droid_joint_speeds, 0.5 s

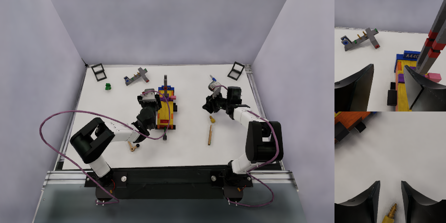R joints 0 89 47 1 -38 -26, 379 -214 92, 60 62 -51, 70 -71 -3, 36. L joints -47 96 39 61 -48 -2, 379 85 184, 100 2 5, 2 -100 8, 51. Camera -184 -1 961, 51 1 -86, 0 -100 -1

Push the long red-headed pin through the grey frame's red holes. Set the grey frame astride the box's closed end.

[-0.12, -0.07, -0.25, 0.33, 0.26, 0.23, 0.61, 0.38, 0.10, 0.41, -0.68, 0.30, -0.44, 0.45]
